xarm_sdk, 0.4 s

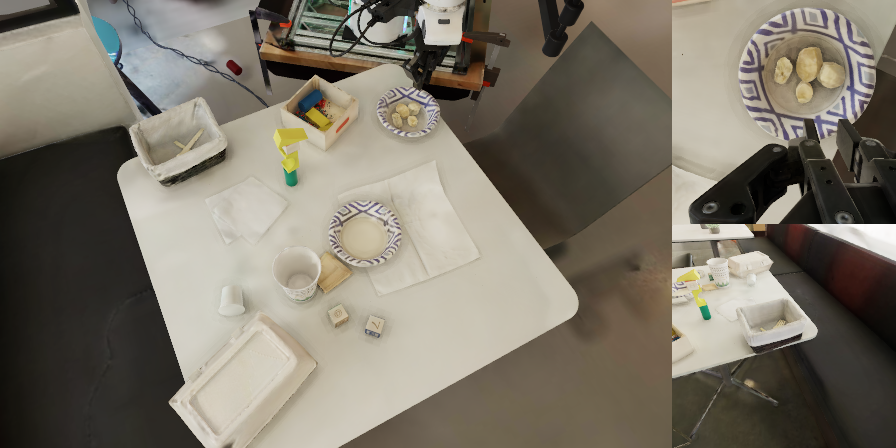R 283 137 138, 1 0 -100, -83 56 -1, 22. Camera 1040 103 890, -44 -9 -89, -20 98 0
arm.set_servo_cartesian([282.7, 136.8, 137.6, -179.7, 0.2, -124.1])
arm.set_gripper_position(211)

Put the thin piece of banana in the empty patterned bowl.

finish()
